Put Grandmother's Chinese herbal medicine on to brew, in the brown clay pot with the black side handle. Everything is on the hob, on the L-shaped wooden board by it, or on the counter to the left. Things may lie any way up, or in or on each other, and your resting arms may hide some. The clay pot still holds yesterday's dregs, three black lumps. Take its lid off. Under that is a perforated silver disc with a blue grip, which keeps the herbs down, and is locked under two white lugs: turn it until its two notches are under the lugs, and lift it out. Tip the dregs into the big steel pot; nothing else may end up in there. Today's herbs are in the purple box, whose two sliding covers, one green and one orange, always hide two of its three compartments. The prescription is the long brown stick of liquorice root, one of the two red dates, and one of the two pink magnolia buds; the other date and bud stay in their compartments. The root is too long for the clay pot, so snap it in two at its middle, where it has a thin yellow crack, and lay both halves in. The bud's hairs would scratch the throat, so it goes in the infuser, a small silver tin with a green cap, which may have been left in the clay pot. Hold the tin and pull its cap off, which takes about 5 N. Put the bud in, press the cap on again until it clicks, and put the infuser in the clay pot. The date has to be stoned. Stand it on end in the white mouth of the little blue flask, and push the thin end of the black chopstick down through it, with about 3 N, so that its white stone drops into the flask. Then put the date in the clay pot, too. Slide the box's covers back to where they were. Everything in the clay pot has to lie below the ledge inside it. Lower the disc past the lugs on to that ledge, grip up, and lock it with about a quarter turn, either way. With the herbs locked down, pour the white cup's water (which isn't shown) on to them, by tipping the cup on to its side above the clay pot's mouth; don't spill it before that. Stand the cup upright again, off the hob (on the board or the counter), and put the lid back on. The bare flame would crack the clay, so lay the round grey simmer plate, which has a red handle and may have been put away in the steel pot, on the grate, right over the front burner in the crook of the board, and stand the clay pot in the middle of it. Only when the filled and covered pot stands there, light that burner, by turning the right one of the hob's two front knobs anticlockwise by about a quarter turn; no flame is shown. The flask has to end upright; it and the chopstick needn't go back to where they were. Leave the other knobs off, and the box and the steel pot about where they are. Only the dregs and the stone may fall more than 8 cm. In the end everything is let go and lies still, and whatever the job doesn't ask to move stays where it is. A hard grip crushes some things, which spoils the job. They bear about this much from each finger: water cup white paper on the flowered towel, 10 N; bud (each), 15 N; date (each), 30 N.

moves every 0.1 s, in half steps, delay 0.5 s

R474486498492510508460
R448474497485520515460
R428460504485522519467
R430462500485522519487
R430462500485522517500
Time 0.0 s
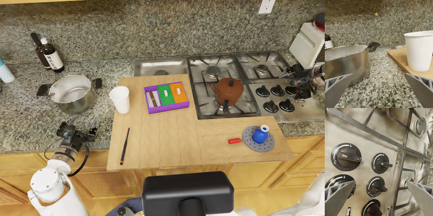C550 R629654414476582552476443579085e606592307 L414659378513512598598511486084e457673250

R430462500483520517500
R428464502483520519500
R428468504483522517500
R426472502483522517500
R426474502485522517500
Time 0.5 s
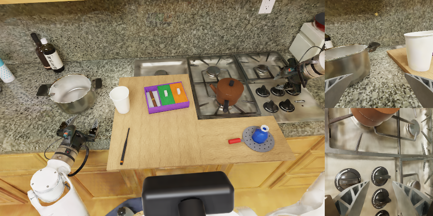C550 R617647413475586545501453589039e605587307 L414659378513512598598511486084e457673250

R424482499483520517500
R422486499483520517500
R428490502485520517500
R438492498487516513500
R452494499489512511500
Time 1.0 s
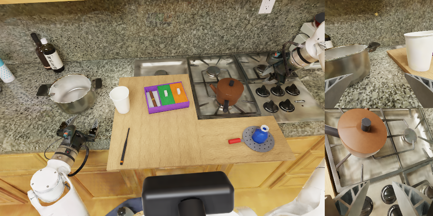C550 R598640412469588537530473591039e599583311 L414659378513512598598511486084e457673250

R470494500496506506500
R478498501496506504500e492488504
R476496499494506506500e490488503
R478492501496506506500
R478494501496506504500
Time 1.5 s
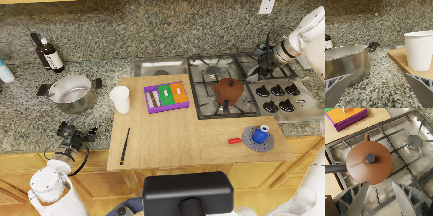C550 R582637412462587531548490587039e596582313 L414659378513512598598511486084e457673250

R484496501496504504500
R484496501498504504500
R484498501
R484498499498504504500
R488496499498504504500
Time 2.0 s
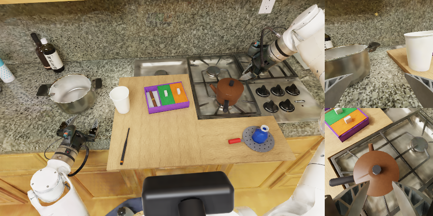C550 R577637411460587529554496584039e594580314 L414659378513512598598511486084e457673250

R494498500
hold
hold
hold
hold
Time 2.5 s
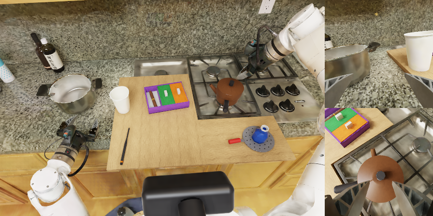C550 R574636411459587529557500582039e593580314 L414659378513512598598511486084e457673250

hold
R496520508
R491536512
R490540507
R488532507
R488526507
R490524505
R492520506
R492516504
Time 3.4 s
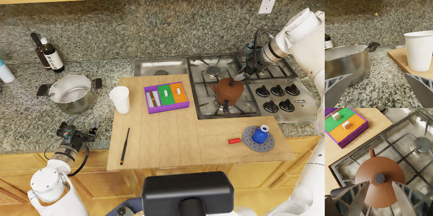C550 R573640413459586529557500582039e593582315 L414659378513512598598511486084e457673250

R492514502
R494512504
R494514502
R494514504
R494510502
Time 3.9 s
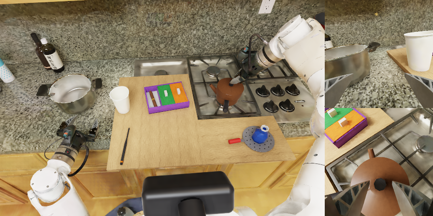C550 R571646415459586529557500582039e592584316 L414659378513512598598511486084e457673250

R496506500
hold
R498502500500500500461
R500502500500500500461
R500502500498500500476
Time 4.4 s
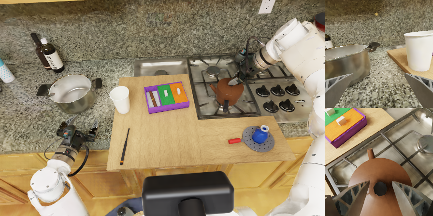C550 R569648415459586529557500582039e592585317 L414659378513512598598511486084e457673250

R500502500498500500481
R500502500500500500481
R500502498500500500481
hold
hold
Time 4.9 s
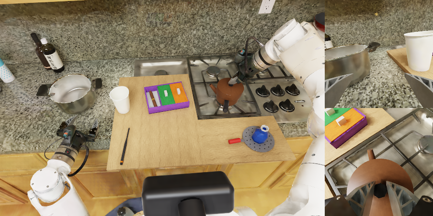C550 R569648416459586529557500582020e592585317 L414659378513512598598511486084e457673250

hold
hold
R492474496500498500490
R483448491500496500490
R457456483502490500490
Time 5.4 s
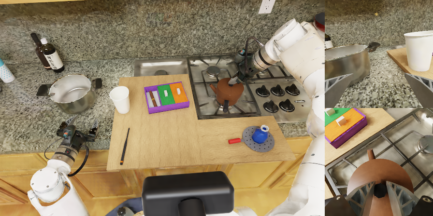C550 R569648416459586529557500582020e592585317 L414659378513512598598511486084e457673250

R437482474502488498490
R434496468500486500490
R459492482502490502490
R461496484502492500490
R447498475502490500490
R430496468502486502490
R455494479502492502490
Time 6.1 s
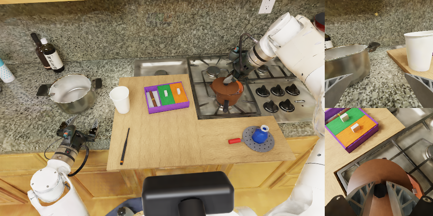C550 R560643411458587525552501586020e593582315 L414659378513512598598511486084e457673250

R457494481502492500490
R445496477502488500490
R430496468500486502490
R451496479500490500490
R451498481502490500490
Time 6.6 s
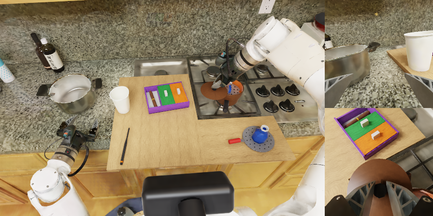C550 R545644403455587520543501590020e595580313 L414659378513512598598511486084e457673250

R441500474502488500490
R430502466502486500490
R453502479502490500490
R451506479500490502490
R441512474500488500490
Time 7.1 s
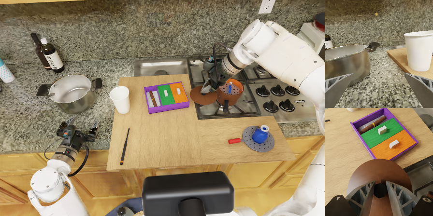C550 R534644398454587516536501593020e595580313 L414659378513512598598511486084e457673250

R430514466500486500490
R451508479502490500490
R453510479502490500490
R443516475500488500490e479494511
R432520466500484500490e473494514
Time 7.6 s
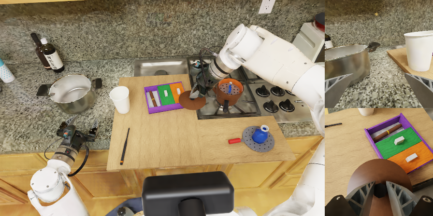C550 R521646392452587512527501596020e593579314 L414659378513512598598511486084e457673250

R455512479502490500490
R453512477500490502490
R443518475500488500490
R430520468500486500490
R449512477502490500490
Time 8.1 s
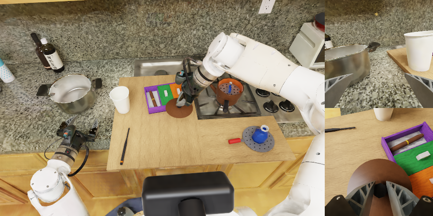C550 R508650385452587507517501598020e589580317 L414659378513512598598511486084e457673250

R451514477500490500490
R444518473500488500490
R434520468500486502490
R451512477502490502490
R461516482502492500490
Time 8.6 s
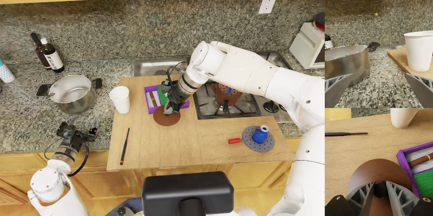C550 R495655379451587503508501600020e583581321 L414659378513512598598511486084e457673250

R465520484500492500490
R467522484500492500490
R473518490
R478512495502496502490
R488510497
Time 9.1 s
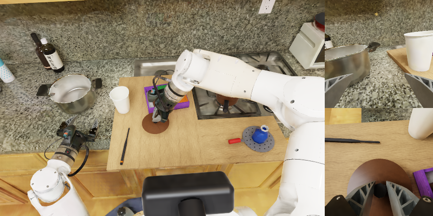C550 R484660373451587499500501600020e577583324 L414659378513512598598511486084e457673250

R496510502
R498512504
R498512504
R498512502
R498510502
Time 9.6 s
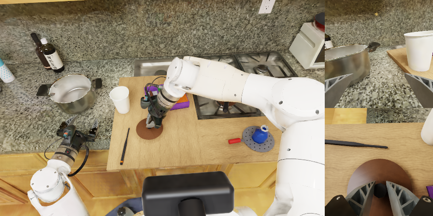C550 R477665369451587496495502600020e573585326 L414659378513512598598511486084e457673250

R500508502
hold
hold
R500502502500500498519
R500502502500500498519
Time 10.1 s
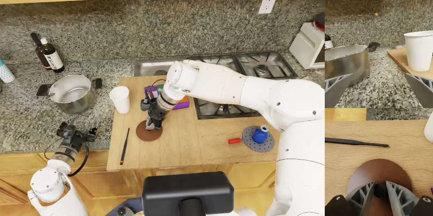C550 R477668369451587496495502600020e573587326 L414659378513512598598511486084e457673250

R500500500500500500515
hold
hold
hold
hold
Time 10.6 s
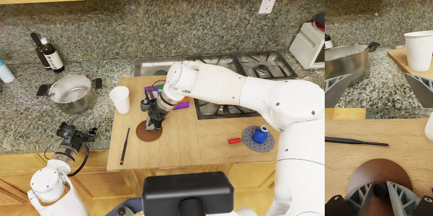C550 R477669370451587496495502600029e573587326 L414659378513512598598511486084e456673250

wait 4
R516472501 L502464496
R534446502502500498500 L503430490
R554446499504502492500 L503414490
R564460494505502488500 L501424490
R559474491505502488500 L500440492
R561476492507502486500 L500442494
R567478486507502484500 L502442494
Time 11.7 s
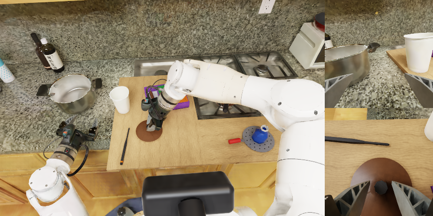C550 R479666369451587496494502600038e574585325 L414655378513513598598510486084e456673250

R571478484507504484500 L502436492
R571478484507504484500 L502436492
R571476484507502484500e524454461 L500436492
R571476486507502484500e520452459 L502436492
R569472486507504484500 L500460494
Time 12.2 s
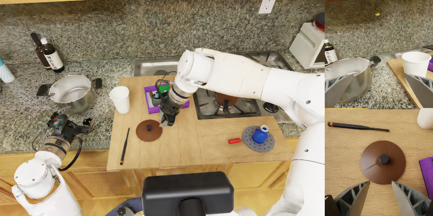C550 R495656367462593501496497600038e583576319 L415638375513513598598510486084e449673254

R569474484507504484500 L500484498
R569478484505504484500
R571478484505508486500
R571476484507510488500e523466449
R569476484507510490500e521466445
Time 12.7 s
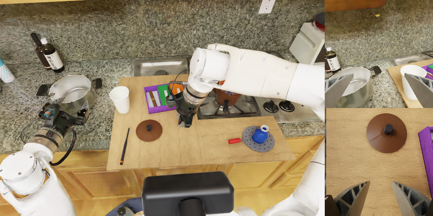C550 R511651363475596507498493600038e589567311 L416625374513512598598511486084e443672259

R565472486506512492500
R567474484504514494500
R569476484504514494500 Le507500510
R567478484504516496500e526484439 Le509500511
R567478484506516498500e524484435
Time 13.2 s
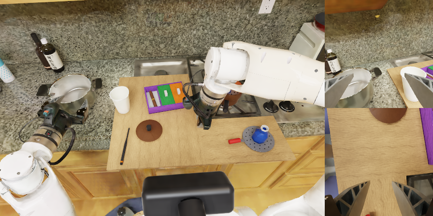C550 R531646359489598513504487599038e596560299 L416624374513512598598511486084e443671259

R567474486508516498500
R565474486506516502500
R565478484506516506500
R565478484508518506500e526508429
R563478484508518508500e524510425
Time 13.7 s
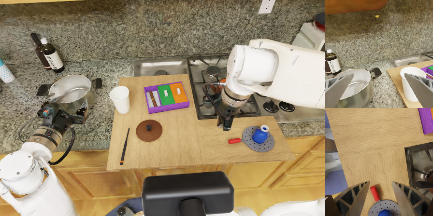C550 R547641355495598517516484597038e602557287 L416624373513512598598511486084e443672260

R565472488510518509500
R563474486509516513500
R561476486509516517500
R559474487509516517500e512524427 Le509500511
R559472489511516517500e498508426 Le509500511
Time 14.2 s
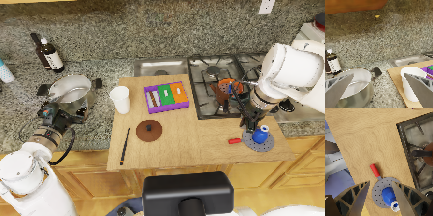C550 R565636351496597522531480593038e610560271 L416624373513512598598511486084e444672260

R569468488511518513500
R569468488511518513500
R563472488511518513500
R541480492508512508500e484492461
R532484494506508506500e484484471
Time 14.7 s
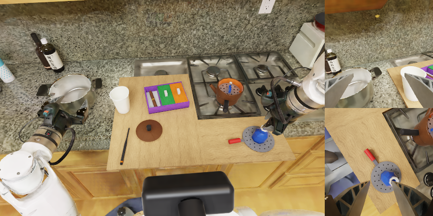C550 R581632346488595529547480586038e616567254 L416624373513512598598511486084e444672261

R539490490504510506500
R537488492504510506500
R528488494504508504500 Le509500511
R520492493502506504500 Le511500513
R516494495
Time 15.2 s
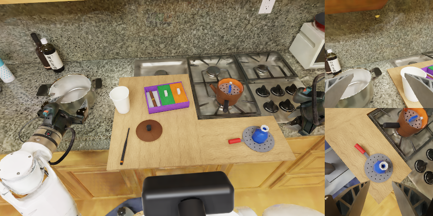C550 R595626344482591538560480577038e614569240 L416624373513512598598511486084e445672262

R514496497502504502500
R514498495502504502500
R514496497502504504500
R514496497
R510498497
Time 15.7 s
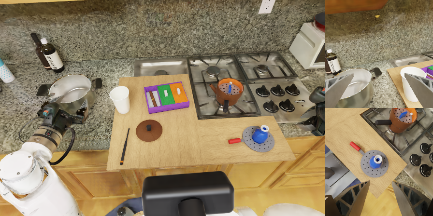C550 R602624342481589541565480573038e613569236 L416624374513512598598511486084e446672263

R504500496
Re494492496 Le508500508
Re494492496 Le508500508
hold
hold
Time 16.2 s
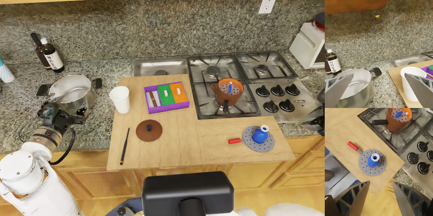C550 R605623342480588543567481571038e612569234 L416624373513512598598511486084e446672263

L502496502e502500502
L510484507504502500500e500500508
L521468515510506501500e499498512
L535450522514508501500e499496518
L546434527518510501500e496496526
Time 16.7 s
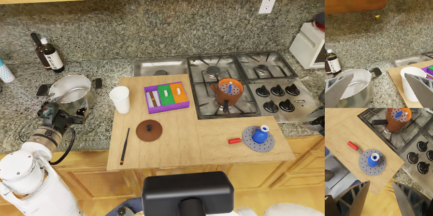C550 R605623342480588543568481571038e612568234 L416624374513512598598511486084e447672265

L558416530524512501500e496494530
L568402528526514500500e496492534
L579390525528516498500e496490540
L587378519532518496500e495486544
L596370510534520494500e493484546
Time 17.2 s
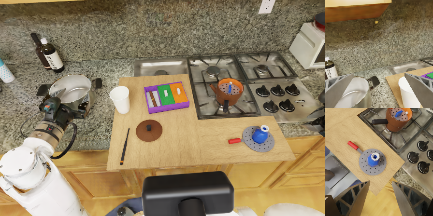C550 R605623341480588543568481571038e612568234 L420616377516504599598512484084e446671267

L604364500535522492500e493480550
L611360491533524490500e491476554
L615362479533526488500e491472556
L618366467531528488500e491470556
L621374459525530485500e491466558
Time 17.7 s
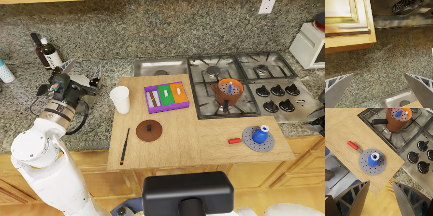C550 R605623341480588543568481571038e612568234 L438588382528478593596515475084e445668277

L623382453521532485500e491462558
L625396449517534485500e491460556
L625412449511534485500e491456552
L627430449503534486500e491454552
L629450454496534492500e491450550
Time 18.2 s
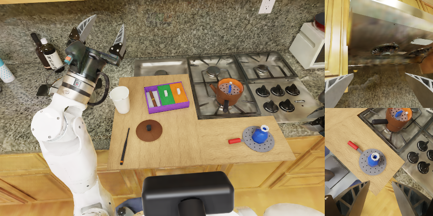C550 R605623341480588543568481571038e612568234 L465553378541449575590513459084e442662289

L631470460490532495500e491448548
L632492470484528499500e491446544
L636514476480526503500e492444542
L633538484473522508500e492442538
L629564492469516514500e492442534
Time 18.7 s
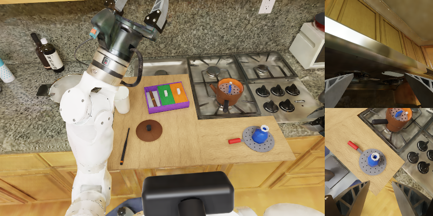C550 R605623341480588543568481571038e612568234 L498528365552435555574502433084e440650304

L620584497467512520500e490442529
L608606504465506524500e490442527
L590622509466500528500e491442523
L575638512466496532500e491444519
L551646517466490534500e493444518
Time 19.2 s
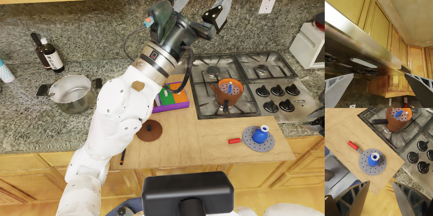C550 R605623341480588543568481571038e612568234 L526533361563447556560487421084e437638313

L529650518470486536500e493446514
L507650520472484536500e491450510
L489646519474480537500e494452508
L471636518476478537500e496454508
L457624513480480537500e494458504
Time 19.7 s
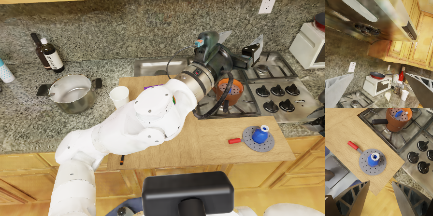C550 R605623341480588543568481571038e612568234 L549564365571484568564474428084e435623319

L447608515482480533500e492462502
L443594513486480529500e494466502
L443576509488482527500e496472502
L448562505491484523500e498476500
L458544506493488518500e498480500
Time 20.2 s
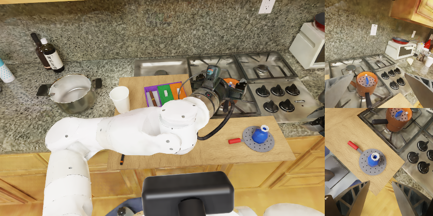C550 R605623341480588543568481571038e612568234 L546602370556526579583481447084e433611321

L468530502495492512500e498486500
L482514503500494508500e500490500
L496504500e502494500
L504500498
L504498500
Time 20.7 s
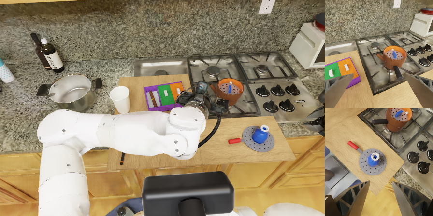C550 R605623341480588543568481571038e612568234 L531624372534547581593496464084e432604321

L504498500
L504496500
L504496500
L504498500
hold
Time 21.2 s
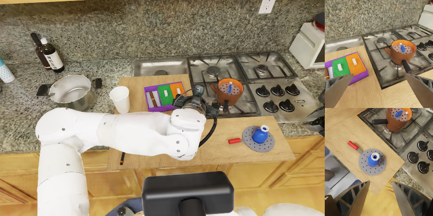C550 R605623341480588543568481571038e612568234 L527627373528550582595500468084e432603321

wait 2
L525514510500500498460
L549530519500500498460
L557544519498502500474e545480513
L555548519498500502493e545470511
L549542525
L551544521
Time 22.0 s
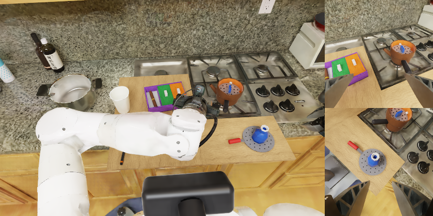C550 R605623341480588543568481571038e612568234 L529627373528549582595500467077e433602322

L549550521e548496507
L549556519e546494505
L541548518
L525530512
L522528507
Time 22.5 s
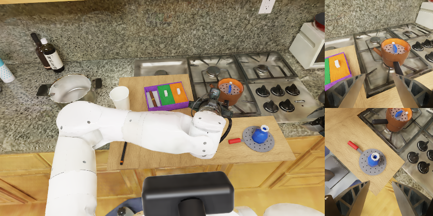C550 R605623341480588543568481571038e612568234 L543637379529549582594500467044e445600325

L521528509e522494499
L522530505e520490499
L514520509
L512516507500502500500
L510514505
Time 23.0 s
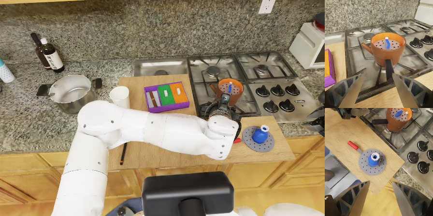C550 R605623341480588543568481571038e612568234 L553647383528550582594500467044e455601326

L510516503
L510514501e514492499
L510514503e514490499
L508510504
L504508502
